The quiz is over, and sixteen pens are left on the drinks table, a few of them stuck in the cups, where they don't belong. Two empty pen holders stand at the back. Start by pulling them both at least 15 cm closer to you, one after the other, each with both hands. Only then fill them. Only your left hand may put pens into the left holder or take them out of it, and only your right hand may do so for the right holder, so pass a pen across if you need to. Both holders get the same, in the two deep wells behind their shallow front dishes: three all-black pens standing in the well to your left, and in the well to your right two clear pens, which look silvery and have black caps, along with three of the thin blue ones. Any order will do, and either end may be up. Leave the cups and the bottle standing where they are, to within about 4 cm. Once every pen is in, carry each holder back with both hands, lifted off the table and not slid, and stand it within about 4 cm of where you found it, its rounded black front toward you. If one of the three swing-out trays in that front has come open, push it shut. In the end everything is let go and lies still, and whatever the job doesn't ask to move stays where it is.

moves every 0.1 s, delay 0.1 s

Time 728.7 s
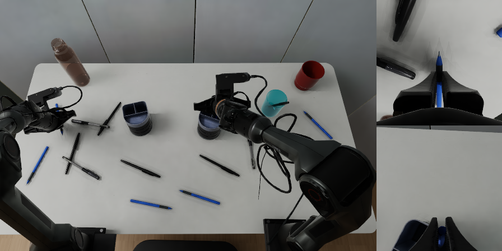C566 R525680353496579561600500507006 L390709343494596528409506460006

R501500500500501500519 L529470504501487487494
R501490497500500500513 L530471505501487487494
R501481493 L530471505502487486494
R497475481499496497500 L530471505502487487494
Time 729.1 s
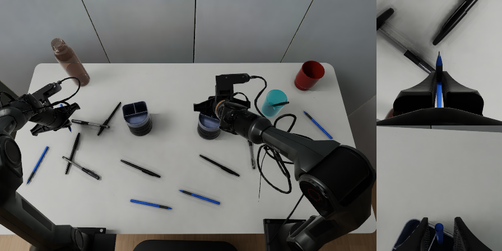C566 R524680353495579561600500508023 L399704343505597525417518446006

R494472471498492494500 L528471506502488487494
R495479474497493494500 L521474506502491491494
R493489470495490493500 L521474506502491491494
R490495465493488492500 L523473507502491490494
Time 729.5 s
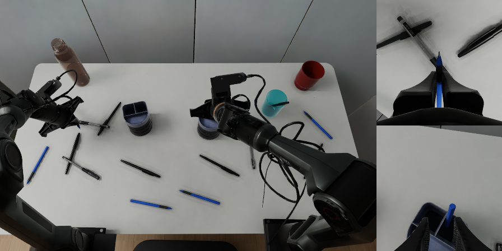C566 R521673346493580560599496516023 L407699343515596524428527436006

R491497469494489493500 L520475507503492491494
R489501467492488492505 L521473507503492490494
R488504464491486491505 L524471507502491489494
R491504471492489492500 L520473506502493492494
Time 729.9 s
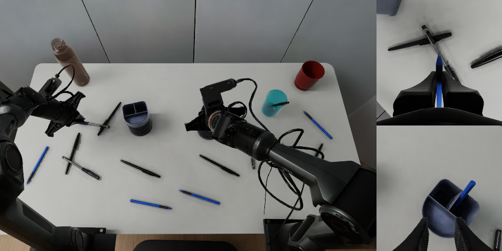C566 R516673335492585553595490531026 L413695344522594525438534429006

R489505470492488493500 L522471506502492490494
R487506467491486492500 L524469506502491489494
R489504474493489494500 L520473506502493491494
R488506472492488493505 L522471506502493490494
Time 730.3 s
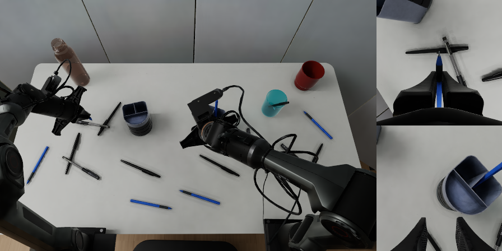C566 R512676325492590544587486546028 L420690345530591527450539423006

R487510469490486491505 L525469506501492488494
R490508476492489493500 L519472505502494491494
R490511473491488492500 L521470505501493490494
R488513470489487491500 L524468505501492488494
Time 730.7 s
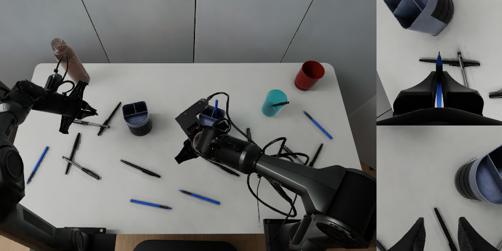C566 R507679317493593535579484560032 L426685346538588528462542418006

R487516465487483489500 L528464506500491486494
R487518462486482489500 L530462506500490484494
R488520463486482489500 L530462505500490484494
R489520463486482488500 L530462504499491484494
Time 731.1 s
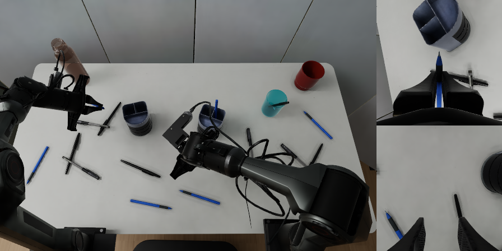C566 R503684306498598522565485575032 L433679347548582530478544413006

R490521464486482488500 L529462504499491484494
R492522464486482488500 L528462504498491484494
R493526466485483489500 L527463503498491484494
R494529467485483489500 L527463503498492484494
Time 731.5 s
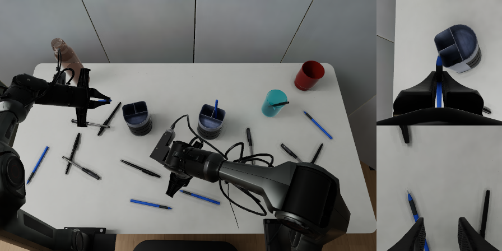C566 R499692296507599509546489588032 L441671349558575532496542409006

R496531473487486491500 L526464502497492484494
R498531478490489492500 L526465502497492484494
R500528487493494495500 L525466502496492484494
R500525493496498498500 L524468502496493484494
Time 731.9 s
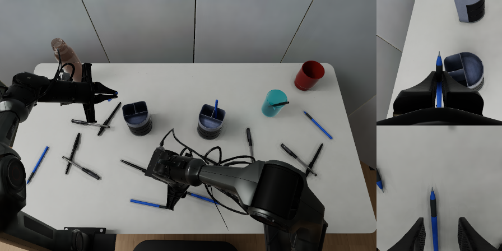C566 R498703288517599498531497595032 L448664350567566534513535407006

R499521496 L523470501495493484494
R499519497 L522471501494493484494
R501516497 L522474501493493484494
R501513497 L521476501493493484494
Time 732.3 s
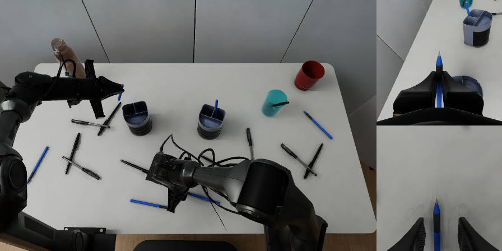C566 R498711287518598497530498595032 L454659352574557536527524407006

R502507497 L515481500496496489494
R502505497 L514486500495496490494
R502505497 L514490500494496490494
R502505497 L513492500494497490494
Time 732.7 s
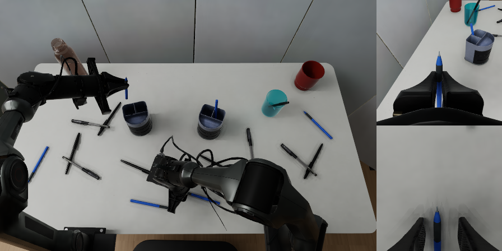C566 R498713287518598497529498596032 L458656353578550538536514408006

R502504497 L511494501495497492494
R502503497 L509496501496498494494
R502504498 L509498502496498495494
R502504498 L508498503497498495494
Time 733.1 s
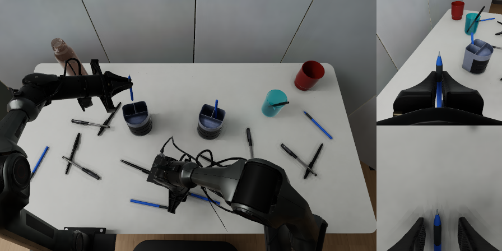C566 R498714287518598497529498596032 L460656354580547538541505409006

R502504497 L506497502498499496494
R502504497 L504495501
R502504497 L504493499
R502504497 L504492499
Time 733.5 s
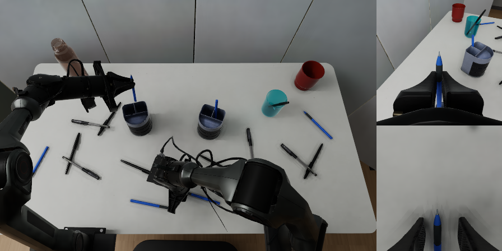C566 R498714287518598497529498596032 L461658355581545538542500409006

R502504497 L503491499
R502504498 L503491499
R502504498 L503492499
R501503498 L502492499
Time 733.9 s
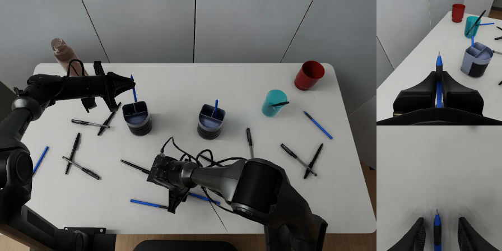C566 R498714287517598497530498595032 L462658355581545537542499409006

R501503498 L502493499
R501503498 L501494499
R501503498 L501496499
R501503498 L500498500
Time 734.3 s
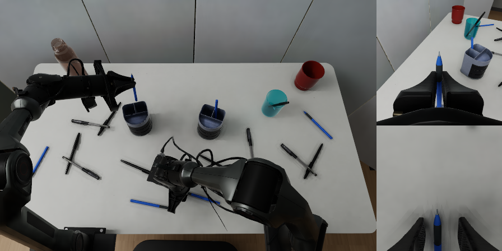C566 R498714287517598496530498595032 L462657355581545538542500409006

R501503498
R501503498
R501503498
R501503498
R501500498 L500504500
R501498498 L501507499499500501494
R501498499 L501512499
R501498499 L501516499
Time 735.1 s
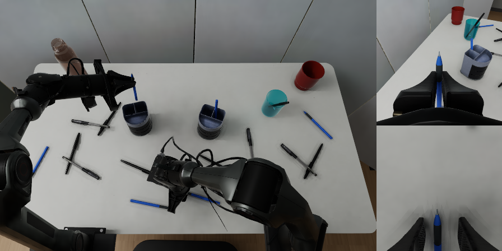C566 R498714287517598496530498595032 L462656355581544538542500409006

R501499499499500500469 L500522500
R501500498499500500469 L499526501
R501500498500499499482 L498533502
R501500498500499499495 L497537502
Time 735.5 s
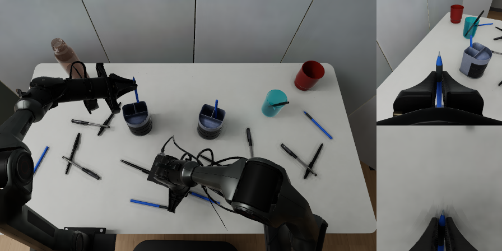C566 R498714287517598496531499595007 L463660354582544537541500409006

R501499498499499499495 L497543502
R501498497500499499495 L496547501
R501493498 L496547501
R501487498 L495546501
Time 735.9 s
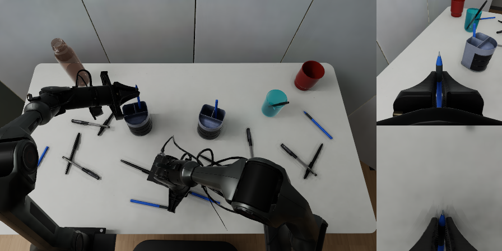C566 R498714287517598496530499595006 L463671355582544537541500409006

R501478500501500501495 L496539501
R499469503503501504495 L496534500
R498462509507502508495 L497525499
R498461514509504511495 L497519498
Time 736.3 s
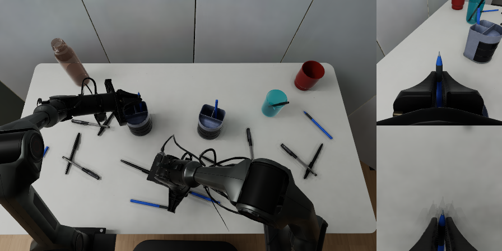C566 R498710287514599497531498595006 L463681355582544537541500409006

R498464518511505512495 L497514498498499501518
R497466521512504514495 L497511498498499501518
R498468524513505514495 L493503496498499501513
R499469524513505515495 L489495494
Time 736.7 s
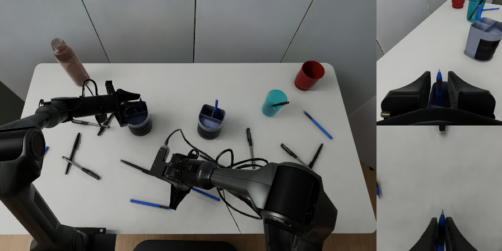C566 R498701290503600506535494593006 L463683355582544537541500409022

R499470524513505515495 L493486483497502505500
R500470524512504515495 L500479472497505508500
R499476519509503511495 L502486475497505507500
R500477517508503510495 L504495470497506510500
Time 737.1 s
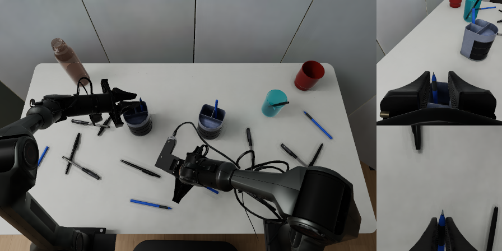C566 R498695296489598517541489591006 L461676351581547536539502408023

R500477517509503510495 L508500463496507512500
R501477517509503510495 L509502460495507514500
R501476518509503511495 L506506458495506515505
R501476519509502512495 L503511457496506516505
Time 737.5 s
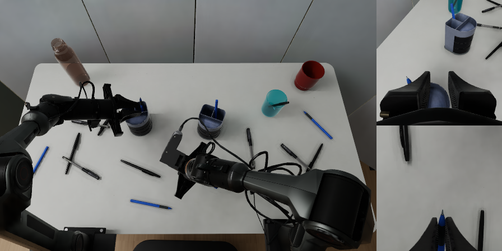C566 R499692300481595524545487588006 L464673340577557528532503405024

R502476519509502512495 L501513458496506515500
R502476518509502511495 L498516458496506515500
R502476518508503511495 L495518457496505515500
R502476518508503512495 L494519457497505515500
